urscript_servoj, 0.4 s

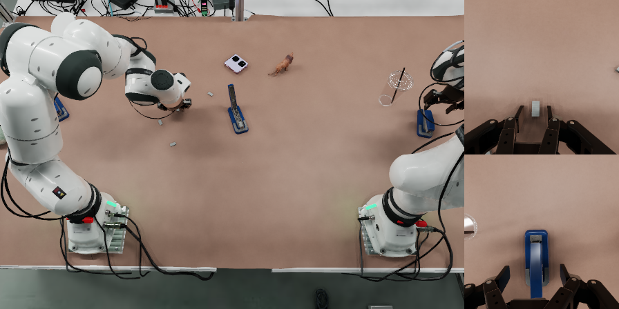R joints -14 8 -18 -142 6 150 -24, 397 -778 83, 0 0 -100, -22 -98 0, 80. L joints -40 23 12 -138 62 172 -96, 441 271 13, 29 4 -96, 12 -99 0, 39. Camera -286 19 1137, 42 1 -91, 1 -100 -1
servoj([-0.2409, 0.1367, -0.3070, -2.4866, 0.1120, 2.6101, -0.4167]) # right
rq_move(26) # right
servoj([-0.6977, 0.3936, 0.2110, -2.4157, 1.0771, 3.0067, -1.6833]) # left
rq_move(144) # left

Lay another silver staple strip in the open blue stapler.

servoj([-0.6866, 0.3884, 0.1981, -2.4206, 1.0572, 3.0016, -1.6596]) # left
rq_move(255) # left
